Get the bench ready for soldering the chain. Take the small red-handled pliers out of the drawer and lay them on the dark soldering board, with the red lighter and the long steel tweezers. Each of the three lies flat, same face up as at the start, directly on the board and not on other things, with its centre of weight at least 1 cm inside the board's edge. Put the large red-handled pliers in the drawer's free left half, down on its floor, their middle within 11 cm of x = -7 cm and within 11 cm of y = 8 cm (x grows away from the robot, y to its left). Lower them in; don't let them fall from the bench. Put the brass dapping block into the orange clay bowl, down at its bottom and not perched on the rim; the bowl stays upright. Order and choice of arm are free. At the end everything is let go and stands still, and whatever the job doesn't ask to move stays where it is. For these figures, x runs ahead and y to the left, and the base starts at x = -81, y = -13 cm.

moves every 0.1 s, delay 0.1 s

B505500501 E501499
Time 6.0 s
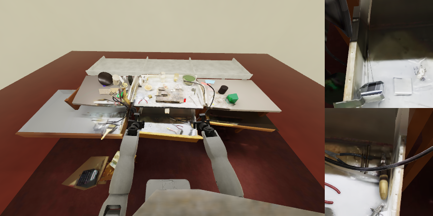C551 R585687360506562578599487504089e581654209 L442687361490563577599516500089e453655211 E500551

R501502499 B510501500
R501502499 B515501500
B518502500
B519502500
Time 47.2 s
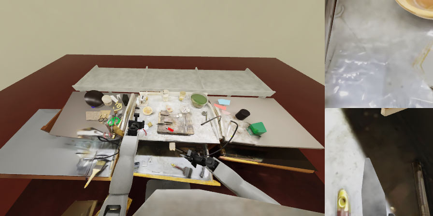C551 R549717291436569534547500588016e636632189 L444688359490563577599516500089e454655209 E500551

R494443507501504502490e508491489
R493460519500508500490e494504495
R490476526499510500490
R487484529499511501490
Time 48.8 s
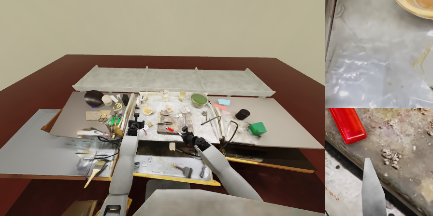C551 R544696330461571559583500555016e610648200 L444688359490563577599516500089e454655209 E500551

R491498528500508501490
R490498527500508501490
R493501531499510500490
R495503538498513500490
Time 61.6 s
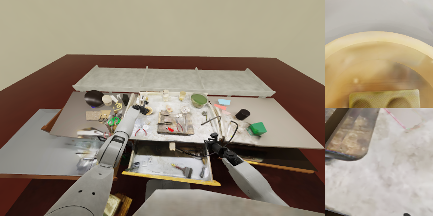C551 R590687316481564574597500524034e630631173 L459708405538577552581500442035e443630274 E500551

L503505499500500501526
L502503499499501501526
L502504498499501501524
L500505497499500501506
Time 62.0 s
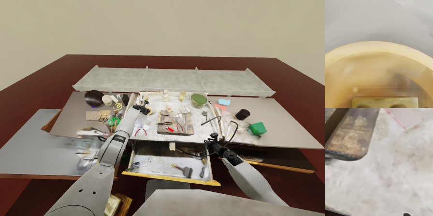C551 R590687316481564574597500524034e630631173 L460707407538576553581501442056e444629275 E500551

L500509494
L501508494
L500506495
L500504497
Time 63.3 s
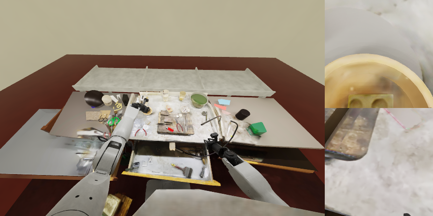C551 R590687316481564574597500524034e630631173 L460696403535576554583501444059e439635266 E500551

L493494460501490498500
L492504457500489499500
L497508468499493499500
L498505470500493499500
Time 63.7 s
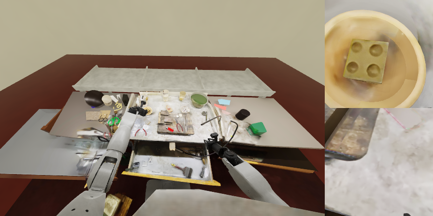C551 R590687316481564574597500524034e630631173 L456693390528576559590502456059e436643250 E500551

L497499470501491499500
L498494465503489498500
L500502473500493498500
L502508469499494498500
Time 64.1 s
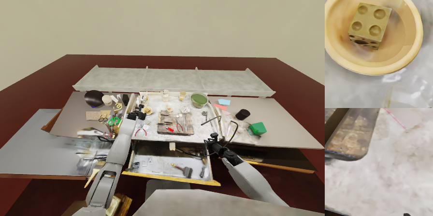C551 R590687316481564574597500524034e630631173 L454692379520574564595503467059e439649236 E500551

L498503467500491499500
L495494465503489499500
L500502473500493498500
L502507470499493498500
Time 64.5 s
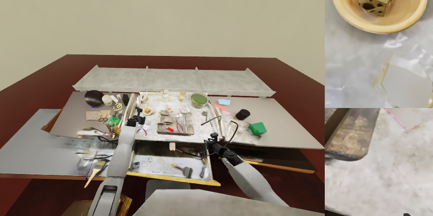C551 R590687316481564574597500524034e630631173 L452692368512573567598503479059e445653223 E500551

L497502468501491499500
L496495466503489498500
L499503473500493498500
L501505475499494498500
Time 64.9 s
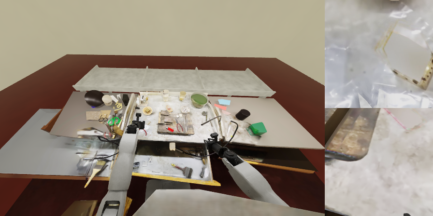C551 R590687316481564574597500524034e630631173 L451693356505573569600502491059e452655211 E500551

L498500479500494499500
L495494482502494500500
L498498483501495499500
L499502485501496499500
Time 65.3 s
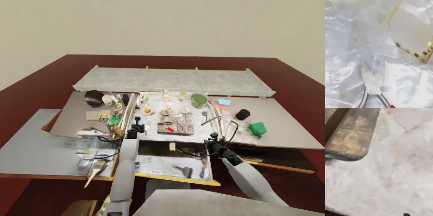C551 R590687316481564574597500524034e630631173 L450693349500573569600502498059e458656203 E500551

L497501488501496499500
L497499492501497500500e500499491
L496498493e498499492
L496498493501498500500
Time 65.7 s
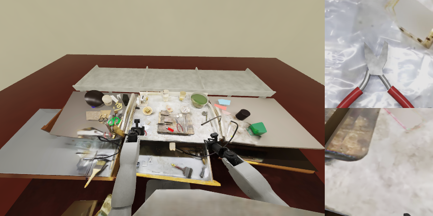C551 R590687316481564574597500524034e630631173 L450694344497572569600501503059e461655198 E500551

L497498492501497500500
L497499492
L499499495e497499495
L498499499e494500499
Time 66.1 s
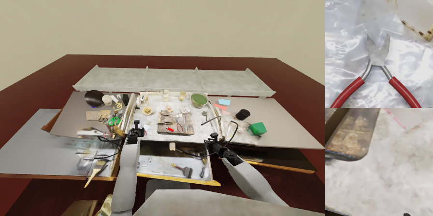C551 R590687316481564574597500524034e630631173 L450694341496572569600501505059e462655196 E500551

L497498501
L497497501
L498498501
L498498501
L498498501
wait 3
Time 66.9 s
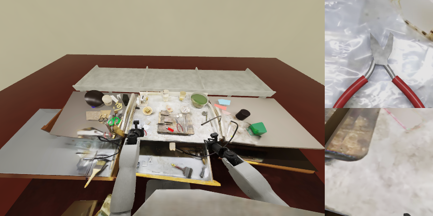C551 R590687316481564574597500524034e630631173 L449694341495572569600501506059e461655196 E500551

hold
L500509509
L499518518
L497526525
L499523530500501499500
L500516523
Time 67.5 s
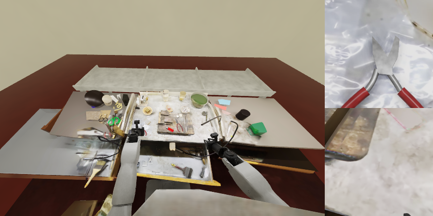C551 R590687316481564574597500524034e630631173 L448701347495572569600501506059e461655201 E500551

L499517521
L499521523500501500500e492500524
L500525518e492499521
L499517514
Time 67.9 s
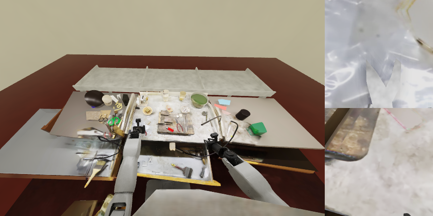C551 R590687316481564574597500524034e630631173 L449709355497572569600500504059e459656210 E500551

L497508508
L499506503
L500505500
L500506500
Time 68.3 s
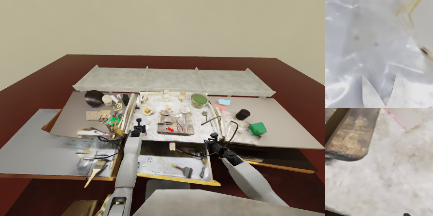C551 R590687316481564574597500524034e630631173 L448712358497572569600500504059e458655213 E500551

L500504500500500500460
L500502500500500500460
L500502500500501500460
L500503499499501500469
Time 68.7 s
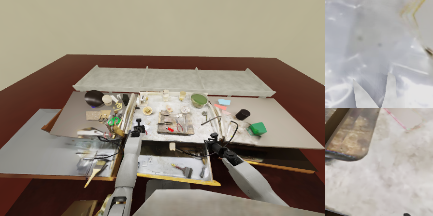C551 R590687316481564574597500524034e630631173 L448713358497571570600500504032e458655213 E500551

L500503499499500500469
L501503499499500500469
L503494493
L503484488
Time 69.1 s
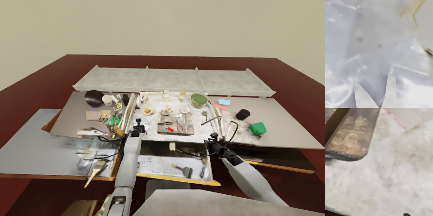C551 R590687316481564574597500524034e630631173 L448713358497572570600500504032e458655213 E500551

L504471485
L504465484
L504464487
L502466491
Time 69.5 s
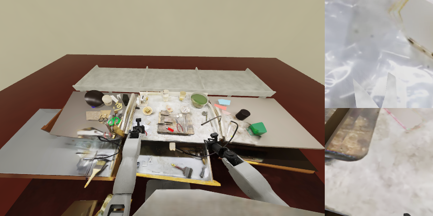C551 R590687316481564574597500524034e630631173 L450703352498573569600500503032e458656207 E500551

L500479497
L500489500
L499496501
L499497501
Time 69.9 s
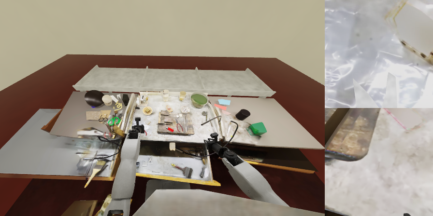C551 R590687316481564574597500524034e630631173 L450697351498572569600500503032e458656205 E500551

L499497502
L500497502
L500497501
L500498501
L500498501
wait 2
L505499488500502500490
L511500476500504500490
L514503464500506501490
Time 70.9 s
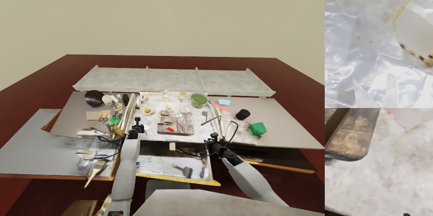C551 R590687316481564574597500524034e630631173 L451695349498571570600500503032e458655202 E500551

L516507459499507501490
L515505460499507501490
L513503462499507501490
L514502463500507501490
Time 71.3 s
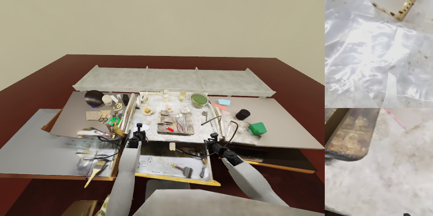C551 R590687316481564574597500524034e630631173 L457697335504572570600500494032e455654188 E500551

L514502462500507501490
L509503475499504501490
L510505474499504501490
L513504472500506501490e485490476
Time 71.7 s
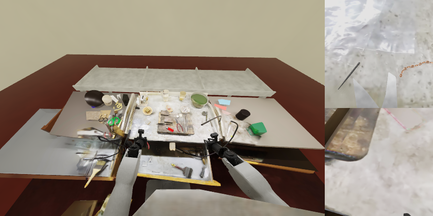C551 R590687316481564574597500524034e630631173 L462697323509572569599500488032e451650176 E500551

L517502465500507501490e481487470
L508507472498505501490
L507515476499504501490
L513519479500505500490
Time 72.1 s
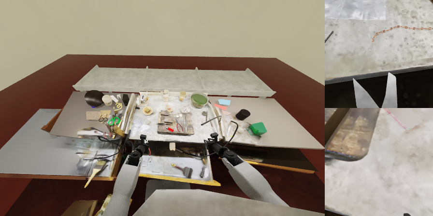C551 R590687316481564574597500524034e630631173 L466699313513572569598501481032e447647168 E500551

L517523474499507500490
L515533475498506501490
L511538482498505501490
L510539488499504501490
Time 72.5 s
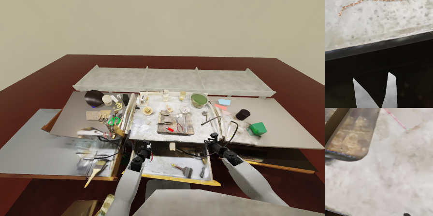C551 R590687316481564574597500524034e630631173 L472707306518571568597500474032e445645164 E500551

L510537495500504501490
L509537498500503501490
L509538500500503500490
L505523500
